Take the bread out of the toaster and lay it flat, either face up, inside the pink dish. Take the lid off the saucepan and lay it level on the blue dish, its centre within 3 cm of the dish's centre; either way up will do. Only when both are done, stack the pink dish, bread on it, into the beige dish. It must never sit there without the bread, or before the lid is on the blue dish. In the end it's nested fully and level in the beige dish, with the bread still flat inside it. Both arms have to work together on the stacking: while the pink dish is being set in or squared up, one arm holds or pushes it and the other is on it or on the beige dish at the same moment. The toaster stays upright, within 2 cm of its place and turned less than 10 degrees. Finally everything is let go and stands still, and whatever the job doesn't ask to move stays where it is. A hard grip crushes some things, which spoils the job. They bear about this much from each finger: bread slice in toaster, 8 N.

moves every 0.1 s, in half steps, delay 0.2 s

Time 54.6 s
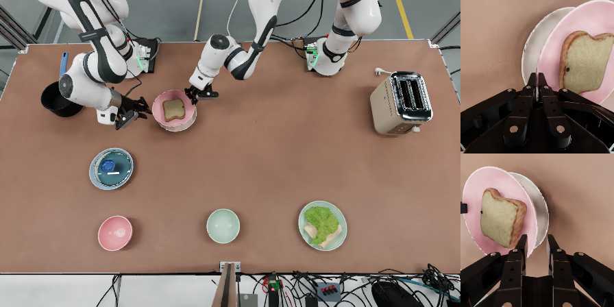C570 R405726379536591523423542453028e363588453 L451738400460591488413458474005e561616453

hold
hold
hold
hold
hold
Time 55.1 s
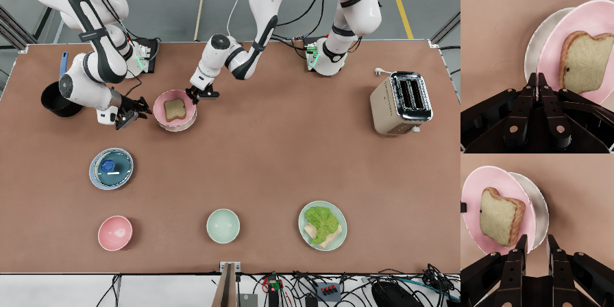C570 R405727379536591523423542453028e363588452 L452738401460591488413458474005e562616453

hold
R502504500
R504508503
R510518503
R513530506
R519544507
R525554506
R528556504
R528554504
R522542503494500497500
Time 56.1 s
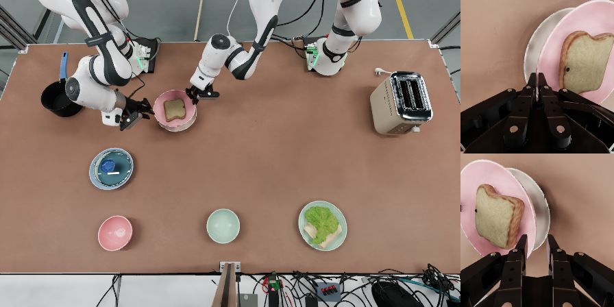C570 R407732381534591525422542453028e365588448 L452738400460591488413458474005e562616453

R518532501494500497500
R514518498493502495500
R511510493493502495500
R509506493493502495500
R509504495493502495500
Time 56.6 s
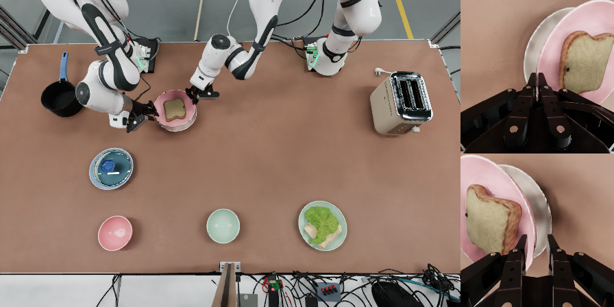C570 R409738382534591525422542453028e368590444 L452738401460591488413458474005e562616453

R509504495493502495500
R507506495492502497500
R504506499494500497472
R502506502498500500472
R497504504500500500474
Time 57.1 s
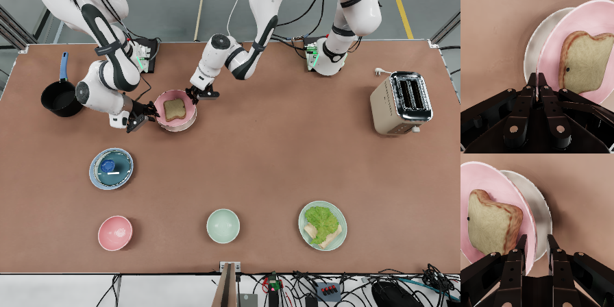C570 R410738381536591523423542453026e368590444 L452738401460591488413458474005e562616453

R498502502500500500489
R494500501500500500494
R494500501500500500494
R494500499500500500494
R494500499
R496500499
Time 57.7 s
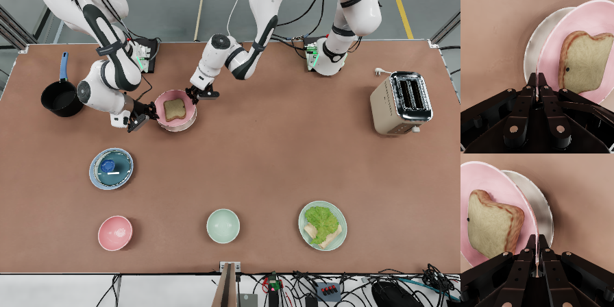C570 R410738381536591523423542452006e368590444 L452738401460591488413458474005e562616453

R496500499
R496500499
R496500499
R496500499
R496500499
hold
R496502501 L500502500
R496502501 L500504502
R494508501 L498510502
R493512503 L498516502
R492520501 L498524502
R492524499 L498528500
R492526497 L498530498
R494526497 L498532498
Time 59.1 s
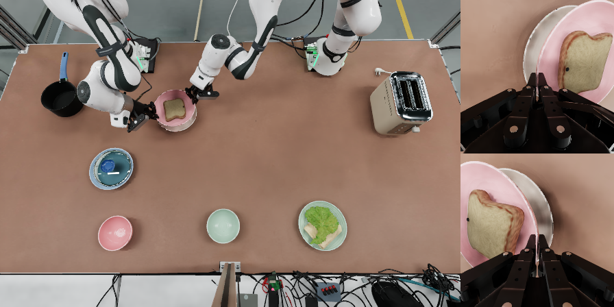C570 R410739382536590523423543453006e368590443 L451739401459591488413458475005e561616453

R495526495 L501532496
R497524495 L501530496
R497522495 L501528496
R497518493 L503524496
R499514494 L503520494
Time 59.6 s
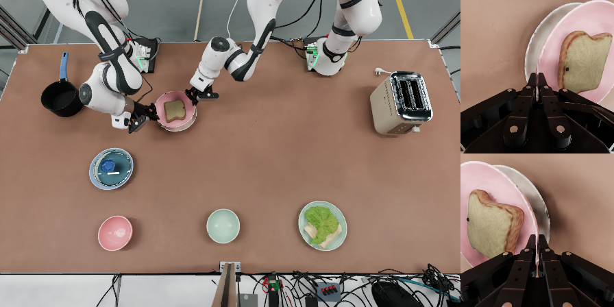C570 R409743383536590523423543453006e369591441 L451742402459591488413458475005e560618452

R499510492 L503516494
R499508492 L505514495
R501508492 L505514495
R501508492 L505514495
R501508492 L505514495
R501508492 L505514495
R501508492 L505514495
R501506492 L505514495
R501506492 L505514495
R501506492 L505514495
R501506492 L505514495
R501512492 L505520495
R503518490 L507528493
R503522490 L507534493
R503524490 L507538493
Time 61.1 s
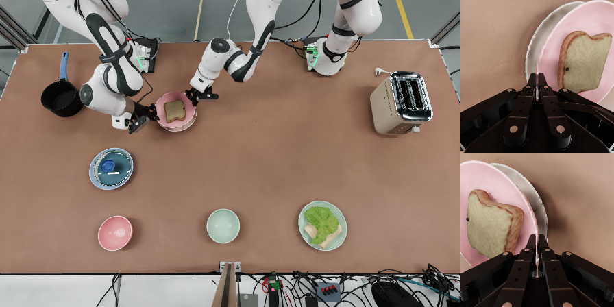C570 R409744383536590523423543453006e370592439 L451744401459590488413457475005e559619452

R504526488 L507538493
R504524488 L507538493
R506522489 L509536493
R506522489 L509536493
R505516491 L509532493
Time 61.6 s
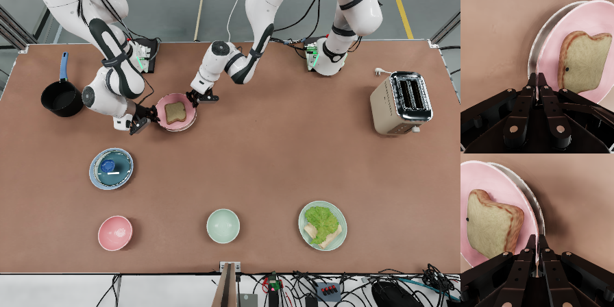C570 R409748382536591523423543453006e371592437 L450747401459590488413457475005e558621451

R505512491 L509526495
R505508493 L509522495
R505506493 L509522495
R505506493 L509522495
R505506493 L509522495
